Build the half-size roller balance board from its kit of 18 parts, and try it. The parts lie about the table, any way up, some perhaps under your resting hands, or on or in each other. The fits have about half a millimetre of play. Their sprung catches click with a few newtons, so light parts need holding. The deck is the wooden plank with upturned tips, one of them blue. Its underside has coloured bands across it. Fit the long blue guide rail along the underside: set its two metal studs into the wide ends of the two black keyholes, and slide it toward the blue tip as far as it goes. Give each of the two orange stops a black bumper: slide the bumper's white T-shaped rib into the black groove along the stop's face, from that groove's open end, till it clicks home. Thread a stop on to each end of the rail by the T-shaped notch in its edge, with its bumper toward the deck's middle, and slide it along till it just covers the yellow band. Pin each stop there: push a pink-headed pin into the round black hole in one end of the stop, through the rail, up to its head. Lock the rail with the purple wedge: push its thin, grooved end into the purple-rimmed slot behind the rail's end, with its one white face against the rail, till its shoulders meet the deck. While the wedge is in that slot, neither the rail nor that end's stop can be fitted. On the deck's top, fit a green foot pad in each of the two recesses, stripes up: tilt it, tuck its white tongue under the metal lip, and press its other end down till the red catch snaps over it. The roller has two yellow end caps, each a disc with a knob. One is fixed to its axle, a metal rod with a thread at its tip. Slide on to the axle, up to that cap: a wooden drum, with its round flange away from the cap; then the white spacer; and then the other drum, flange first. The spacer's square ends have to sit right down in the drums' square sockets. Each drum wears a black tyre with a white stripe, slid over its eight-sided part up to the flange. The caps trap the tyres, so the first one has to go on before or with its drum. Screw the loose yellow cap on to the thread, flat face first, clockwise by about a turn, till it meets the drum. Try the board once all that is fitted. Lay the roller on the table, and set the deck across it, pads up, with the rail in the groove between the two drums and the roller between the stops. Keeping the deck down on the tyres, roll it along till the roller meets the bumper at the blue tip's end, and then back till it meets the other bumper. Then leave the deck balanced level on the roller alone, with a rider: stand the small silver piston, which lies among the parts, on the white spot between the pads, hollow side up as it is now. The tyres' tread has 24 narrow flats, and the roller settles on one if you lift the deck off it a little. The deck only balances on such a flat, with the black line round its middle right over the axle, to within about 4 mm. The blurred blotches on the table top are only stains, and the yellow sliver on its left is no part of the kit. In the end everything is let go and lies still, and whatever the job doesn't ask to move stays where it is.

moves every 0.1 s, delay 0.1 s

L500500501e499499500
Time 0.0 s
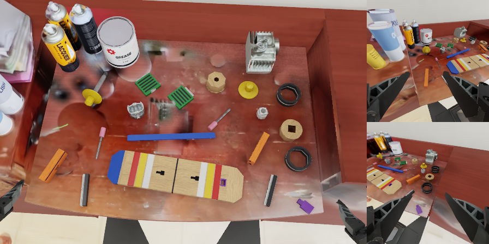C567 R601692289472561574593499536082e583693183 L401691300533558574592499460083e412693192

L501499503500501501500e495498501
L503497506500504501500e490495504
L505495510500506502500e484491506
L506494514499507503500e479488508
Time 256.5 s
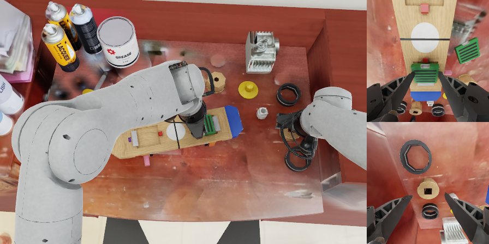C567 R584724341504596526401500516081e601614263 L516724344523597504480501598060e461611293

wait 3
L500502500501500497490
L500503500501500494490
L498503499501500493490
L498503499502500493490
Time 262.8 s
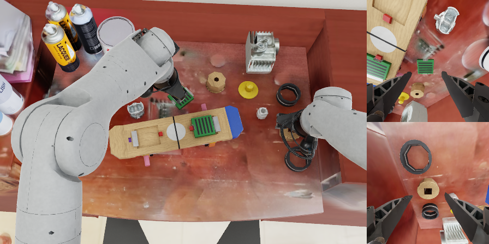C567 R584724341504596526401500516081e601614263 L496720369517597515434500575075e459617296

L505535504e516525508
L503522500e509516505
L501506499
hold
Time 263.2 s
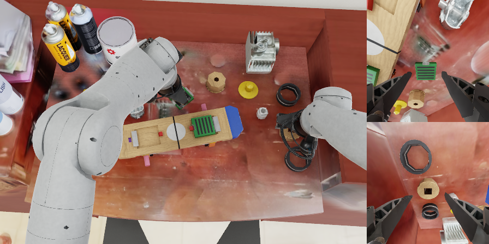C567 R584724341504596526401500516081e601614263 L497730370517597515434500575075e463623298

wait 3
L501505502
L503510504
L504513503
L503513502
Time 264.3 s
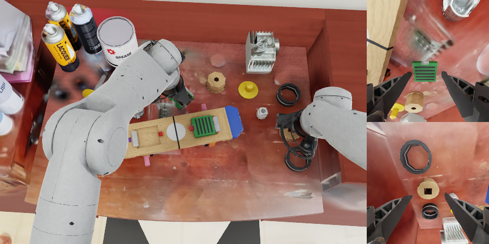C567 R584724341504596526401500516081e601614263 L499735372517597515434500575075e464629299

L501508500
L501507501
L500506501
L500504500500501501460
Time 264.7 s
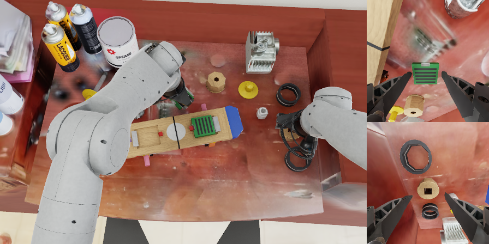C567 R584724341504596526401500516081e601614263 L500738372517597515434500575075e465631300

L499502500500501501460
L500500500500501500460
L500500500500500500460
L499501500500500500460
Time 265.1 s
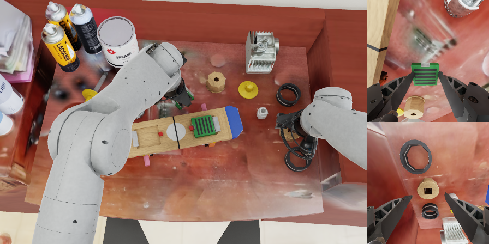C567 R584724341504596526401500516081e601614263 L500738372517597515435500576060e465631300

L499501500500500500460
L500495500
L499488500
L500484500
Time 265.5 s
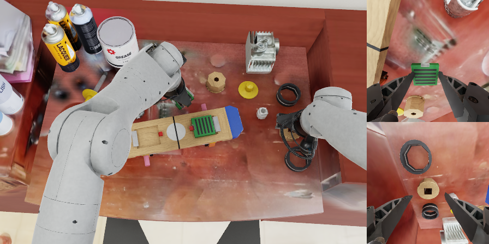C567 R584724341504596526401500516081e601614263 L500737372517597515435500576060e465631299

L500486501
L500493500
L500498500
hold
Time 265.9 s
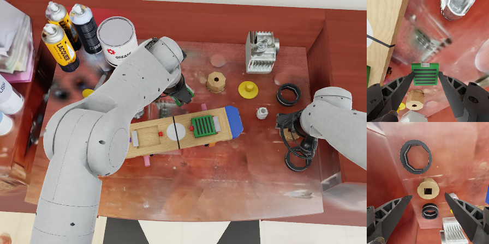C567 R584724341504596526401500516081e601614263 L500733372517597515435499576060e465628299

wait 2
L501499500500499499490e499500500
L502496503501497498490e498498500
L503492508503494496490e497495499
L504487512504491495490e495492499
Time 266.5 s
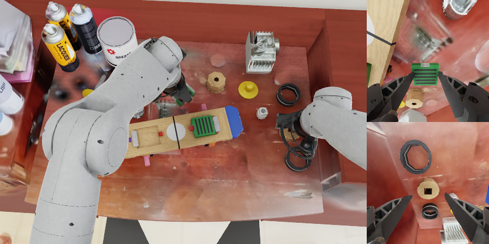C567 R584724341504596526401500516081e601614263 L501732373519597517432500574060e464627299

L504483514504489494490e493490498
L504480515505486492490e492488497
L502478516505483492490e491486496
L499475515504481492490e490485496
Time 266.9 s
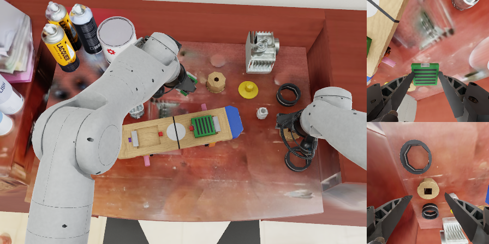C567 R584724341504596526401500516081e601614263 L503725379524593527420504560060e461623298

L497474513504480491490e489483495
L494474510502478492490e489483494
L491476505500477493490e489483493
L491477500498478493490e488483493
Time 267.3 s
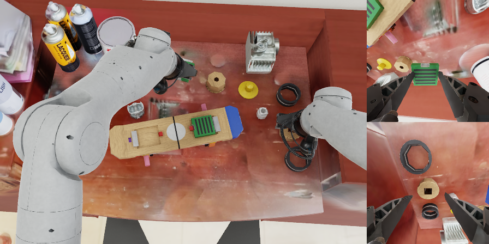C567 R584724341504596526401500516081e601614263 L501715384525589538406513532060e457617296

L490480494496479493490e488484492
L491481491495479494490e489485492
L492485486493481495490e490486492
L494487482492483495490e490487492
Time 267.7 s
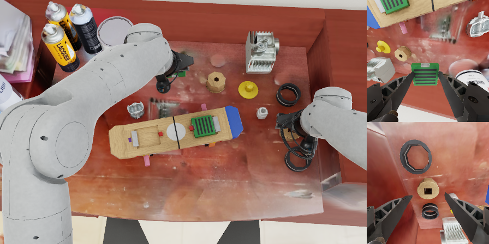C567 R584724341504596526401500516081e601614263 L497708381520590538402522500060e453611293

L494489480492485496490e491488492
L497490481493488497490e492490493
L499492483493491497490e494492494
L500494486495493498490e496494496
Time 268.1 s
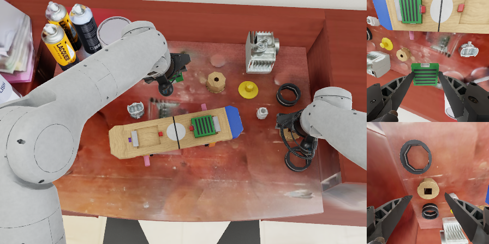C567 R584724341504596526401500516081e601614263 L495704373518593531406526477060e449607291

L499497492497496499490e497496497
L500498496e498499499
hold
hold
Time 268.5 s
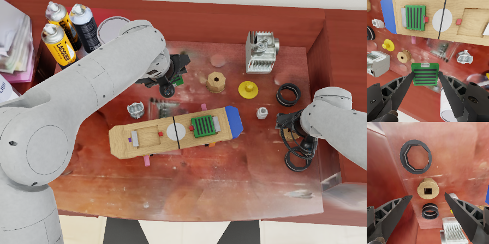C567 R584724341504596526401500516081e601614263 L495703370518594528408526471060e448605290

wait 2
L500501500500499500490e500500500
L502502500500495498490e500500500
L505503499500490495490e499500500
L506505498499485493490e499500500
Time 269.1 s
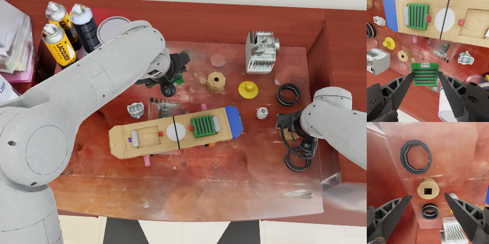C567 R584724341504596526401500516081e601614263 L495703370518594530410528466060e448605290

L504506497498481491490e499500500
L501509495496477491490e498500500
L497511493495474492490e498500500
L493514488493472494490e498500500
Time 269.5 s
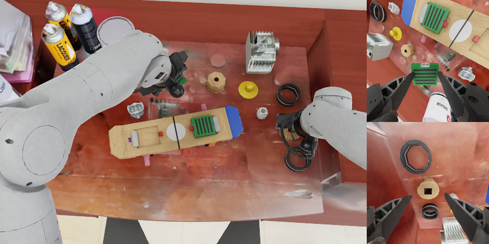C567 R584724341504596526401500516081e601614263 L497706369521593532430537439060e447605290

L489517482491470495490e498499499
L486518476490469496490e497499499
L483519471488470498490e497499499
L483519466487471500490e498499499
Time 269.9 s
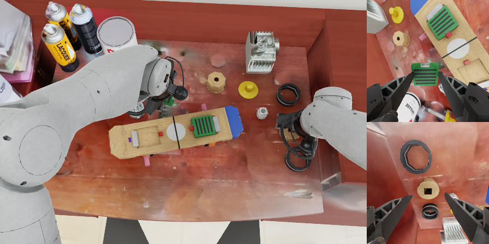C567 R584724341504596526401500516081e601614263 L492713361513596527467529410060e446605289

L484518462486473501490e498500499
L486515460486476502490e498500499
L487511463487479503490e498499499
L491509467489484502490e498500499
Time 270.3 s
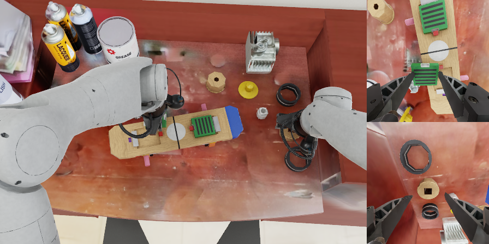C567 R584724341504596526401500516081e601614263 L484720344501600507509507401060e446605289

L494506475492489502490e499500500
L495503485495493502490e499500500
L498501495498497500490e500500500
hold
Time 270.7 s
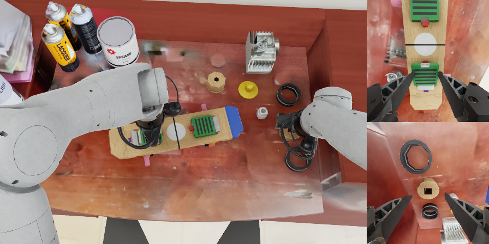C567 R584724341504596526401500516081e601614263 L482721337499600500519500402060e445605289

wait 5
L499501500500500501490
L499502500500501502490
L499503500
L499502500
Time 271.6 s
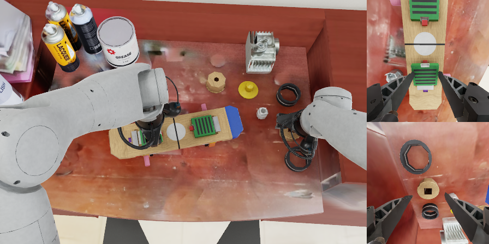C567 R584724341504596526401500516081e601614263 L482722336498600499519500402060e446604289

hold
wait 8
L500502501
L500503500
L500503500
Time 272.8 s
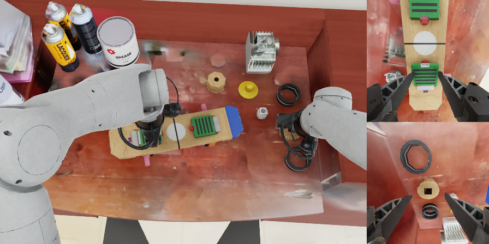C567 R584724341504596526401500516081e601614263 L482723337498600499519500402060e446605289

L500503499
L500503499
L501503499
L500502499
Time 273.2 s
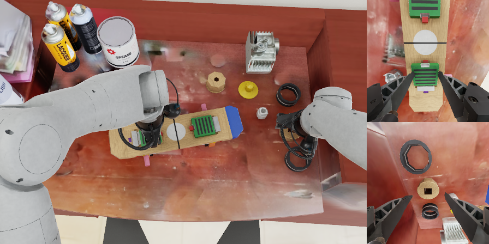C567 R584724341504596526401500516081e601614263 L481724337498600500519500402060e446605290

L498502499499500500490
L497501499
L497501499
L498501499499500501490
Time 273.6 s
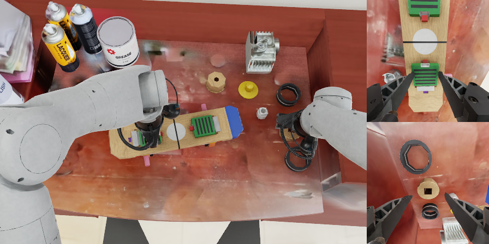C567 R584724341504596526401500516081e601614263 L481724336498600499519499402060e446606290

L497501499
L497501499
L497500498
L497500499
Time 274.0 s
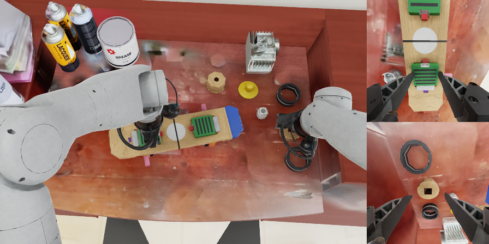C567 R584724341504596526401500516081e601614263 L480724336497600498519499402060e446606290

L498500499
hold
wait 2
L499502499499500503490
L500503500499500506490
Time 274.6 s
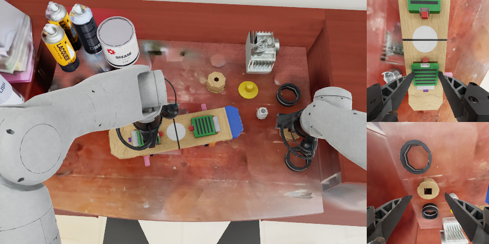C567 R584724341504596526401500516081e601614263 L480724336496600498519499402060e447606290

L501504501499500507490
L502504501498500507490
L502504500498501506490
L502504500499501505490
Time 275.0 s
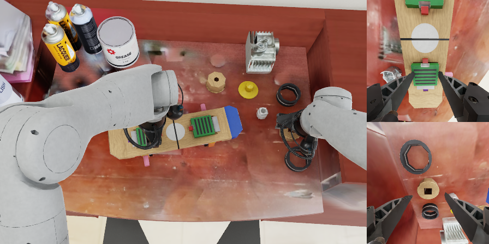C567 R584724341504596526401500516081e601614263 L480725336485599496519499402060e453608291

L501503500499500504490
L501503500499500504490e519501500
L502504500499500504490e522502499
L501504501499501504490
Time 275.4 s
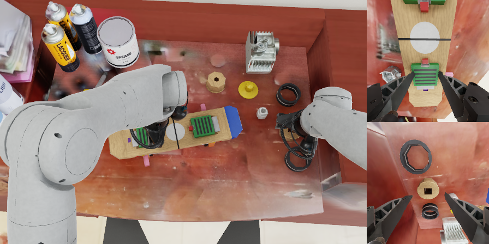C567 R584724341504596526401500516081e601614263 L480726336480598495520499402060e458608291

L501503500
L501503500
L501500500
L501497500
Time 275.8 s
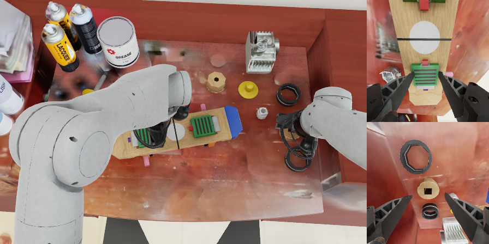C567 R584724341504596526401500516081e601614263 L480726336478597494520499402060e462609291

L501497500
L502498501e505497497
L502499501e505497497
hold
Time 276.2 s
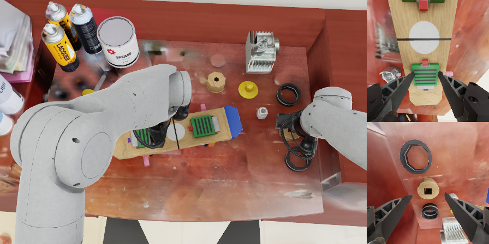C567 R584724341504596526401500516081e601614263 L480726336478597494519498402060e462609291

L501499501
L501499501
L501498501
L501498501
L501499501
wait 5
L501500500
L501501500
L501502500
L501502500501500499514
L501501500501500499512
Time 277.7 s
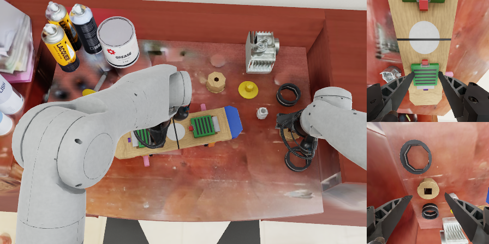C567 R584724341504596526401500516081e601614263 L480726336478597495519499402061e463608291

L500501500500500500509e505499499
Le506500499
hold
hold
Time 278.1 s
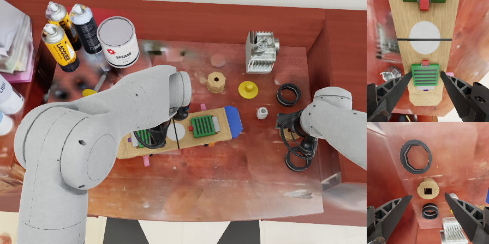C567 R584724341504596526401500516081e601614263 L480726336478597495519499402070e464608290

L502494499
L503488500
L504485501
L504486501
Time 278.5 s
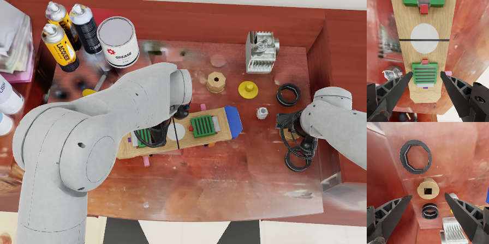C567 R584724341504596526401500516081e601614263 L481723336478597494520499402070e464606289

L504486502
L502491502
L501497501
hold
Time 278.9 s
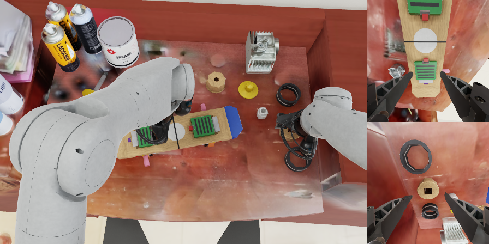C567 R584724341504596526401500516081e601614263 L482719337478597495519499402070e465605288

hold
R501506502
R501511504
R501513504
R500508503
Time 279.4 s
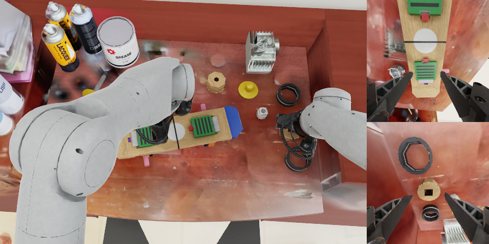C567 R584727342504596526401500516081e600615264 L482719337478597495519499402070e465605288

R500507502
R499508504
R499509503500501500500
R500508503
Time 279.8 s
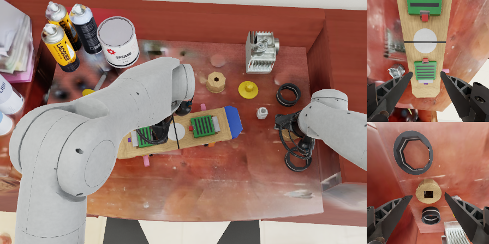C567 R584730343504596526401500516081e600617266 L482719337478597495519499402070e465605288

R500507503
R500505502
R500504502
R500502502500500499460
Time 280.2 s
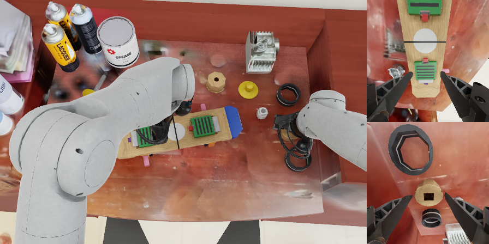C567 R584733344504597526401500517081e599618268 L482719337478597495519499402070e465605288

R499501501500500499460
R499500501500500500460
R499500500500500500460
R499500500500499500460
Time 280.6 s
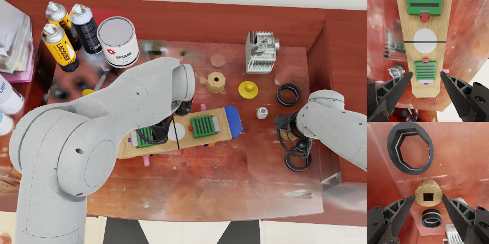C567 R584733344505596526401500517064e599618268 L482719337478597495519499402070e465605288

R499500500500499500460
R499494500
R500488500
R500484501
